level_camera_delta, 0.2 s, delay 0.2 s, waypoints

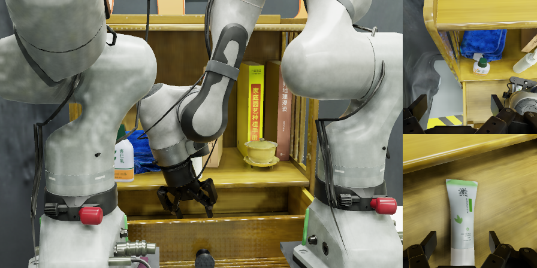R -13 478 1185, 30 94 17, 93 -25 -28, 75. L -275 25 1143, -4 87 48, 100 2 4, 88. Camera 416, 0 22 98, 100 0 0

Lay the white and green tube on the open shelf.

R507535504498499500499
